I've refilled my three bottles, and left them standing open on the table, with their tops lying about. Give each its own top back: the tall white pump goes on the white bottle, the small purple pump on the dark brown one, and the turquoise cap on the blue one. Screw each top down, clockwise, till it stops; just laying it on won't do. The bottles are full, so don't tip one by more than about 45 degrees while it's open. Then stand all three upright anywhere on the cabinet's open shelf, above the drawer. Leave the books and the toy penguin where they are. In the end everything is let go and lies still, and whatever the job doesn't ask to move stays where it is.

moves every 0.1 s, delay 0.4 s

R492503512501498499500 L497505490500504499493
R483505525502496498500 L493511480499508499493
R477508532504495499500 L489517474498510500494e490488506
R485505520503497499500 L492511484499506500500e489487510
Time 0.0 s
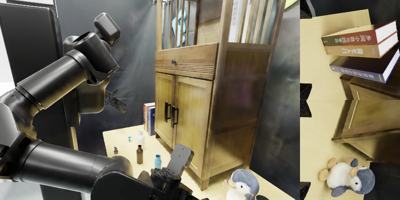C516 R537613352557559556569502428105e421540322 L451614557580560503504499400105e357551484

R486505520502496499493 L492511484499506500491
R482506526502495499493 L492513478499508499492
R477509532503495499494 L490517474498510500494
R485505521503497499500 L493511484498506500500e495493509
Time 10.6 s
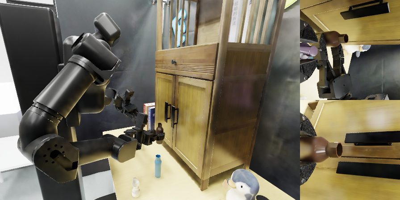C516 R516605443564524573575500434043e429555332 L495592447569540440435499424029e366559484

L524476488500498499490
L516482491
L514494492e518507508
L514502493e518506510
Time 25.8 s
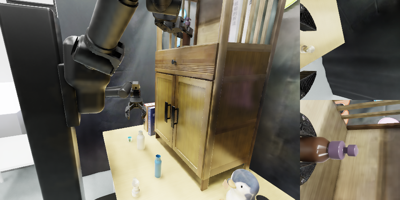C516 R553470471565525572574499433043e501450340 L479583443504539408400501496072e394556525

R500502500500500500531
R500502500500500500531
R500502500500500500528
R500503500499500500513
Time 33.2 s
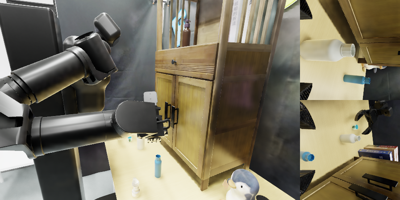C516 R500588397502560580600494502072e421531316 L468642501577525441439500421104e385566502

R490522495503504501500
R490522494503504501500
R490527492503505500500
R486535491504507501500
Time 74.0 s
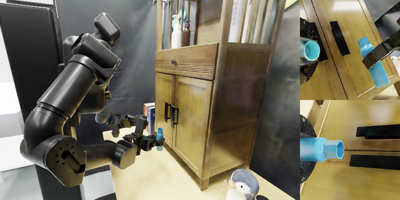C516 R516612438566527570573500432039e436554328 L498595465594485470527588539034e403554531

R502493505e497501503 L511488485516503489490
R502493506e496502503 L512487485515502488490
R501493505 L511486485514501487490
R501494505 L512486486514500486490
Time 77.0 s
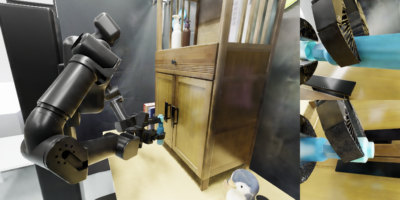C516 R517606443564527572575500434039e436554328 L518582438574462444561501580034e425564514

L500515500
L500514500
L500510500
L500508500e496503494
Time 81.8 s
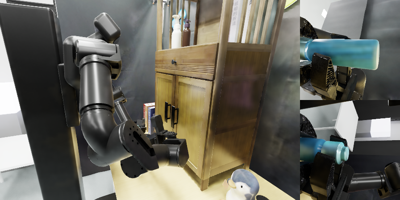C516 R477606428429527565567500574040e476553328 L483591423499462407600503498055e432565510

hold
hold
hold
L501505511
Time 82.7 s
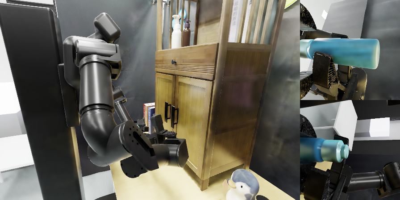C516 R478606429429527566568500573039e476553328 L483591426498462407600501497072e432564510

L497504516
L498505517
L500503509
L499501507
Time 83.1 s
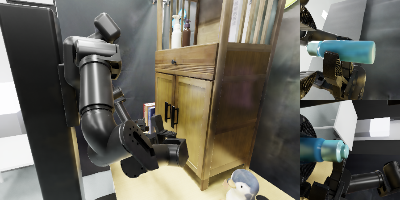C516 R478606429429527566568500573039e476553328 L482594435498462407600501497072e431565511

L497500508
L497501509e506494508
L496500506e509493507
L494502504
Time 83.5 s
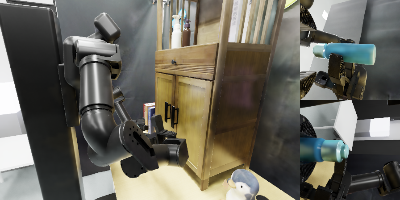C516 R478606429429527566568500573039e476553328 L482596440498463407600501498072e430564512

L496501505
L497501506
L497501505
L498501503
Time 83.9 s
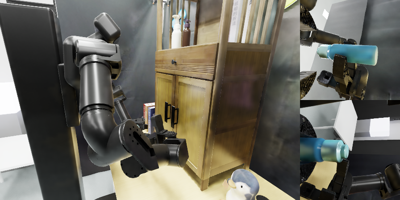C516 R478606429429527566568500573039e476553328 L481596443499463407600501499072e431563514

hold
hold
hold
hold
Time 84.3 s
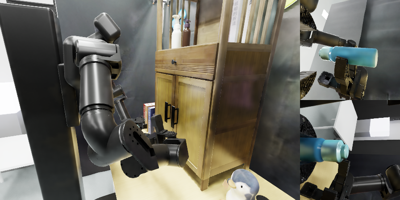C516 R478606429429527566568500573039e476553328 L480596444499463407600502499072e431562516

R510479494501503500490 L500500500500500500500
R521459489501506500490
R526450485501506498490
R524449486502506499490
R523450486502506499490
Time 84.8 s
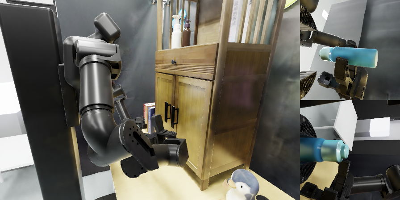C516 R480603429431525568570500572039e477550326 L480596444499463407600502499072e432562516

R523451485501506499490
R523451485501506500490
R523451485501506500490e507452482
R522451486501506499490e513440486
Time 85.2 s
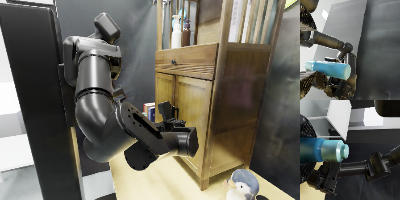C516 R490584425437524574576498565039e480538317 L480596444499463407600502499072e432562516

R523452488502504499490
R510474492499502500490
R509474493498505500490e464521490
R514457492501509501490
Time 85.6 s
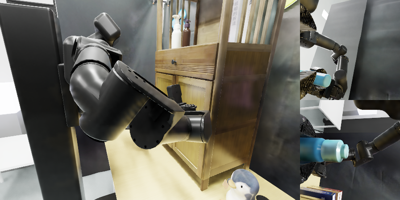C516 R503560419447521582584496555039e483520309 L480596444499463407600502499072e432562516

R521442494502511498490
R518443496501511498490
R515443499501512498490
R514443501501513498490
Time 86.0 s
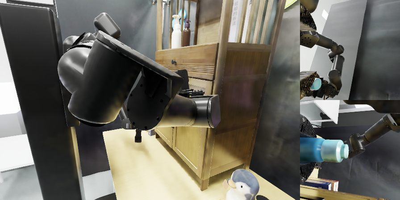C516 R509546416453521586588497548039e478514306 L480596444499463407600502499072e432562516

R512442502501514498490
R511442504500515498490
R509442505499516497490
R509441505499516497490
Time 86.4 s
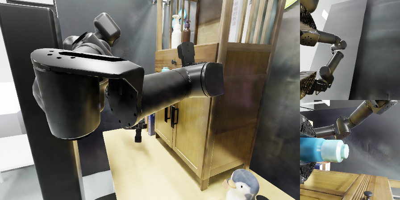C516 R516526416468520593594497534039e469518304 L480596444499463407600502499072e432562516

R509441505499515497490
R509441505499515497490
R509441505499516497490
R511440504500516497490
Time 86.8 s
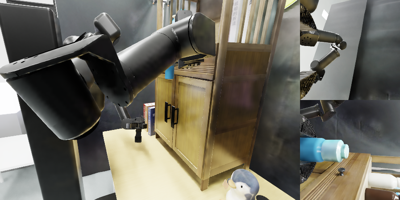C516 R521503417490519598599498511039e468517303 L480596444499463407600502499072e432562516

R511440504500515497490
R511439505500516498490
R505462503499509498490
R500486501
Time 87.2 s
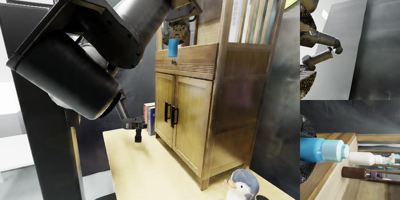C516 R526477420516520597599497484039e476506304 L480596444499463407600502499072e432562516

hold
hold
hold
R511500508500503500490
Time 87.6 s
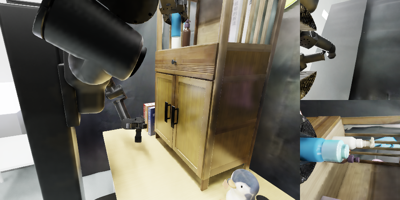C516 R528462421530520593596495471039e483495305 L480596444499463407600502499072e432562516

R522501516501507500490
R526504520500509501490
R525506521499508501490
R525505521499508500490
R525505521500508500490
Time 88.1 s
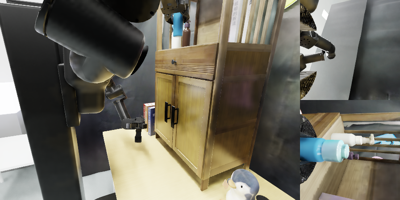C516 R533461424535519592594495465039e485493306 L480596444499463407600502499072e432562516

R524505521500508501490
R525506521499508501490
R525505520499508500490
R526504520500509500490
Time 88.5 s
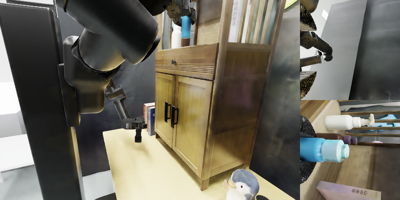C516 R544462432547519587588495454039e491487310 L480596444499463407600502499072e432562516

R525504519500508501490
R522504518500507501490
R517503512500505500490
R512505510499504500490
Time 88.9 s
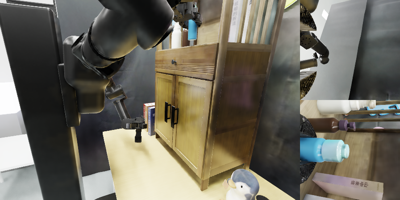C516 R553463439556519581583495444039e496482314 L480596444499463407600502499072e432562516

R512505508500504500490
R510505509500503500490
R507504505
R503505502
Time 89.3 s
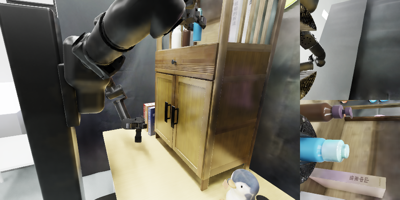C516 R561464445564519575576495436039e502477320 L480596444499463407600502499072e432562516

R502506500
R501508501
R500508501
R499507501
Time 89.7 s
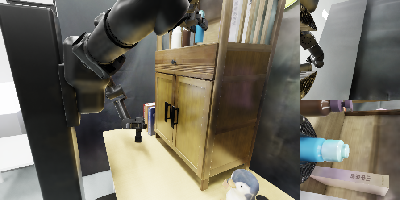C516 R564465448566519573575495434039e504476322 L480596444499463407600502499072e432562516

R499507500
R500506500
R500504500
R500502501500501501531
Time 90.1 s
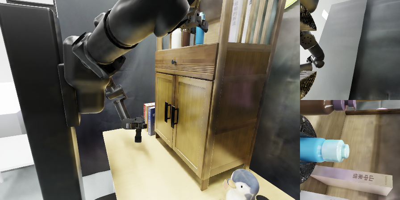C516 R564467448566519573575495434039e504476322 L480596444499463407600502499072e432562516

R500501500500500500531
R499501501500500500528
R499501500500500500513
hold
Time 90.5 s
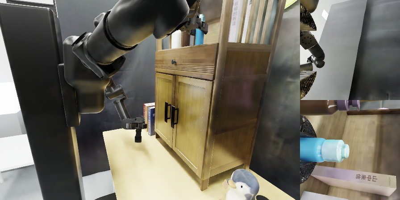C516 R564469448566519573574495433040e504477322 L480596444499463407600502499072e432562516

hold
hold
hold
hold
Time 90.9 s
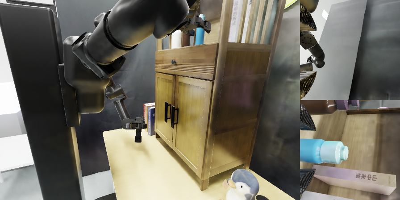C516 R564469448566519572574495433069e503477321 L480596444499463407600502499072e432562516

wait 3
R490498490
R480496479
R478493477
R476493477500497499500
R474495476500494500500
R479494479501495499500
R478495480501492499500
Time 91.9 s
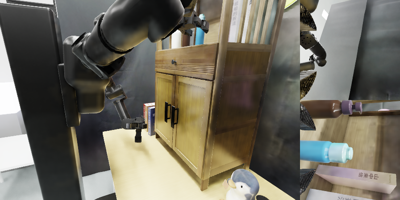C516 R558468442566519573575495434069e499481317 L480596444499463407600502499072e432562516

R473498478500488500500
R481496480500491499500
R483496481501491499500
R480498482500490500500
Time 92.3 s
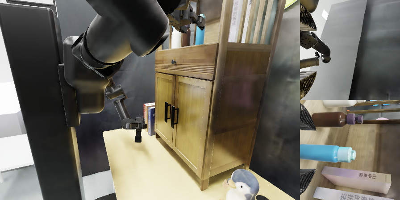C516 R550468434560520578580495440069e492486311 L480596444499463407600502499072e432562516

R483497480501492500500
R490496489501495499500
R493497491501496500500
R490498491500495500500
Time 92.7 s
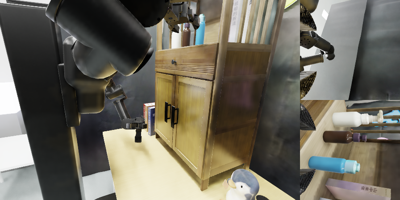C516 R540469427546521586589495454069e486494307 L480596444499463407600502499072e432562516

R492497489500496499500
R493497492500496499500
R494498494501497500500
R496498494501498500500
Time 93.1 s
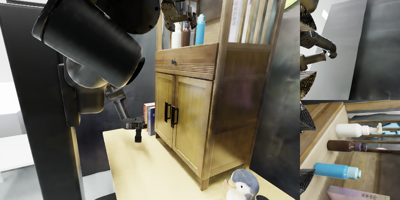C516 R535468422537520591593495463069e482499305 L480596444499463407600502499072e432562516

R496499494500498500500
R496498495
R496498495500498500500
R496498496
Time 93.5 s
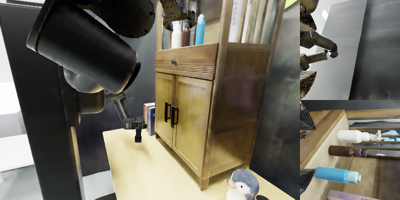C516 R532468419532520592595495468069e481501305 L480596444499463407600502499072e432562516

R499498497
R500498499
hold
hold
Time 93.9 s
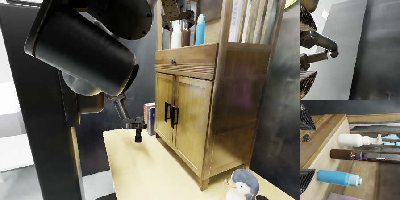C516 R530468417529521593596495471069e480502304 L480596444499463407600502499072e432562516

hold
hold
hold
hold
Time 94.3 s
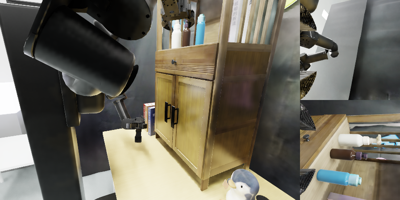C516 R530468417529520593596495471069e480502304 L480596444499463407600502499072e432562516

hold
hold
hold
hold
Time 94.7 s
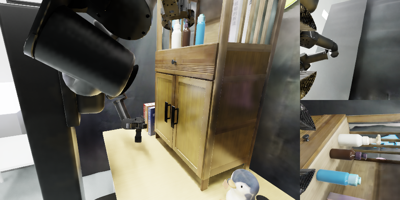C516 R530468417530520593596495471069e480502304 L480596444499463407600502499072e432562516

hold
hold
hold
hold
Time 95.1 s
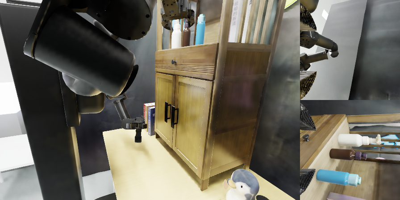C516 R530468417530520593596495471069e480502304 L480596444499463407600502499072e432562516

done
